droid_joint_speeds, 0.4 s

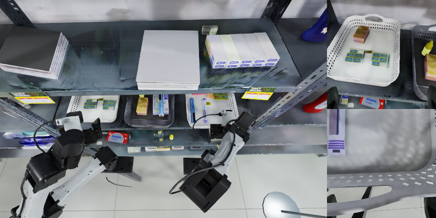R joints -40 50 26 -44 -17 -38, 175 -316 445, 47 -2 -89, 2 -100 3, 89. L joints -41 10 53 -80 -42 -29, 119 277 640, 89 11 -45, 15 -99 4, 89. Camera -125 -44 1241, 46 3 -89, 3 -100 -2

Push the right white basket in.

[0.14, 0.12, 0.02, 0.13, 0.06, 0.13, 0.08, 0.00, 0.00, 0.00, 0.00, 0.00, 0.00, 0.10]
